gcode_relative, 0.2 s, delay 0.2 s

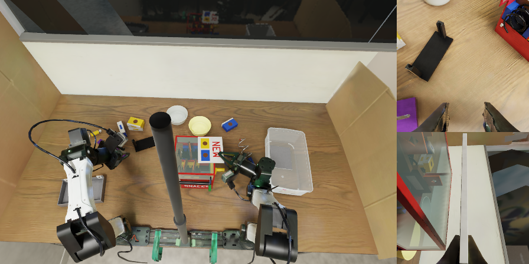R 291 -130 210, 50 87 -2, 5 0 100, 4. L 282 261 217, 52 -46 -72, -64 -77 3, 29. Camera -112 -36 1008, 54 0 -84, 3 -100 2

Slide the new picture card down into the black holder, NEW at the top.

T1 G91 G1 X9.0 Y17.3 Z16.3 A5.7 B12.1 C-0.6 S0.0
T2 G91 G1 X0.0 Y0.0 Z0.0 A0.0 B0.0 C0.0 S29.5
